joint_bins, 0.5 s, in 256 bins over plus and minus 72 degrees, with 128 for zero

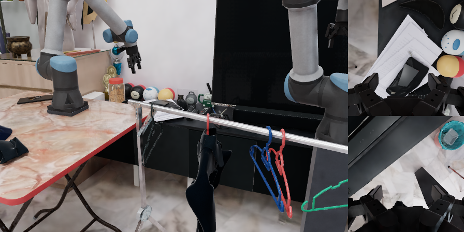R joints -204 -116 117 -90 -90 17, 330 -598 1052, -2 1 -100, -65 -76 0, 85. L joints -205 -76 120 -144 -94 242, 529 485 843, 13 -14 -98, 99 6 13, 85. Camera -1228 -404 1229, 89 32 -33, 34 -94 0

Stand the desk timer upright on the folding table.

128 128 128 128 128 128 255 119 151 97 138 134 130 254
